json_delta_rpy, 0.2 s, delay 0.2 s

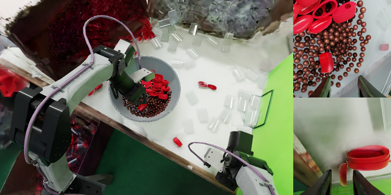R 224 -286 21, -4 -32 -95, 95 -30 7, 25. L 366 102 93, -6 -53 -85, -40 -76 51, 32. Camera 153 1 752, 32 12 -94, 33 -94 -1

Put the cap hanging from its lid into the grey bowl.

{"right": {"position": {"x": -0.5, "y": -0.1, "z": -0.3}, "grip": 0.29}, "left": {"position": {"x": 0.3, "y": 0.0, "z": 0.7}, "rotation": {"roll": 0.1, "pitch": -0.3, "yaw": 0.1}, "grip": 0.36}}
